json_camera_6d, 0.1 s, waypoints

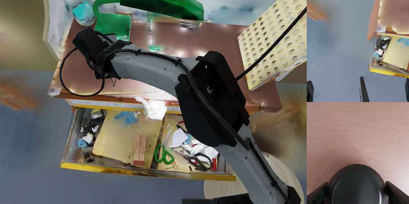R -143 -125 649, -13 -19 97, 98 -16 10, 58. L -400 -42 260, -11 -1 99, 99 -8 10, 98. Camera 545, 7 -46 -89
{"right": {"position": [-0.143, -0.125, 0.649], "rotation": [-0.135, -0.969, -0.209, 0.982, -0.159, 0.103], "gripper": 0.058}, "left": {"position": [-0.400, -0.042, 0.260], "rotation": [-0.079, -0.997, -0.017, 0.991, -0.080, 0.104], "gripper": 0.098}}

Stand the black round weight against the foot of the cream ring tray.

{"right": {"position": [-0.096, -0.159, 0.621], "rotation": [0.039, -0.967, -0.252, 0.999, 0.030, 0.038], "gripper": 0.018}, "left": {"position": [-0.400, -0.042, 0.259], "rotation": [-0.079, -0.997, -0.018, 0.991, -0.080, 0.104], "gripper": 0.098}}
